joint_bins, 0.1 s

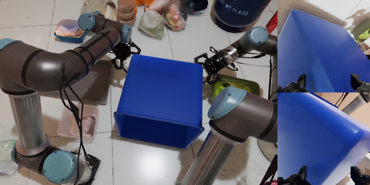R joints 83 -45 56 -39 -56 -11, 566 -86 211, -66 65 -38, 49 75 43, 87. L joints 88 -61 86 -69 -147 -192, 521 193 211, -42 -82 -38, 71 -56 42, 88. Camera 7 9 1016, 43 14 -89, 33 -94 1

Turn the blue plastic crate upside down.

128 128 129 127 128 128 254 128 128 128 127 128 127 255
